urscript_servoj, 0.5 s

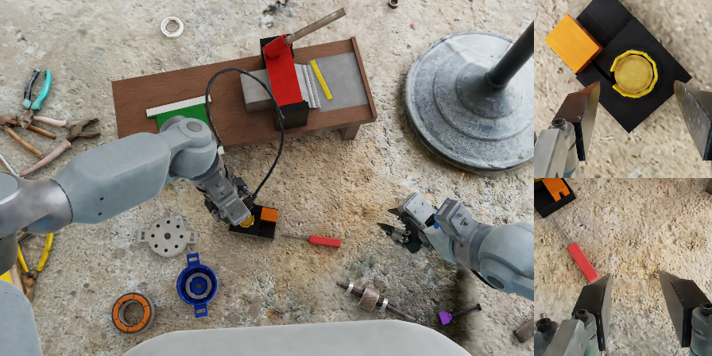R joints -52 11 -33 112 50 -14 0, 320 -238 187, 40 41 -82, 71 -70 0, 35. L joints 9 -63 69 -69 15 -14 52, 373 50 63, -18 -26 -95, -55 83 -12, 51. Camera 104 7 1197, 29 -2 -96, -5 -100 0
servoj([-0.9122, 0.1993, -0.5798, 1.9589, 0.8694, -0.2415, -0.0062]) # right
rq_move(168) # right
servoj([0.1611, -1.0984, 1.2017, -1.1996, 0.2573, -0.2398, 0.8997]) # left
rq_move(126) # left

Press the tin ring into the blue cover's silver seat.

rq_move(164) # right
servoj([0.0977, -1.1758, 1.3121, -1.3304, 0.4932, -0.1593, 0.9815]) # left
rq_move(129) # left
